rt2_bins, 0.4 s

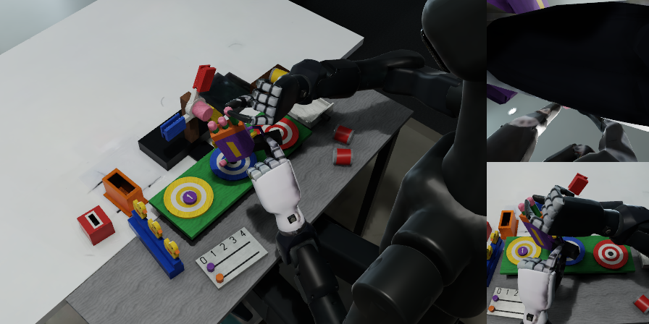R 426 109 338, 61 76 21, -79 56 26, 14, tips 12 101 166, 13 135 184, -2 93 119, -22 96 123, -41 100 123. L 382 45 222, 78 -62 6, 1 12 99, 28, tips 31 107 165, 32 157 173, 30 105 106, 50 108 102, 68 113 99. Camera -67 579 1036, 43 -45 -78, -72 -70 0

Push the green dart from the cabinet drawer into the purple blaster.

0 126 125 118 132 136 153 255 128 128 128 128 128 128 128 128 128 128 128 128 128 128 128 128 128 128 128 128 128 243 128 128 128 128 128 128 128 128 128 128 128 128 128 128 128
